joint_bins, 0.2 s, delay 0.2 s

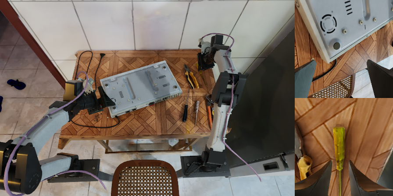R joints -10 144 128 -48 -11 -19, 557 -385 29, 46 11 -88, 21 -98 -2, 28. L joints -10 74 40 -17 26 -31, 281 168 99, 49 -53 -69, 2 -78 62, 87. Camera -85 -13 856, 47 -3 -88, -3 -100 1

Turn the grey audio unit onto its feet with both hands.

129 125 140 108 119 125 104 128 128 128 128 128 128 255
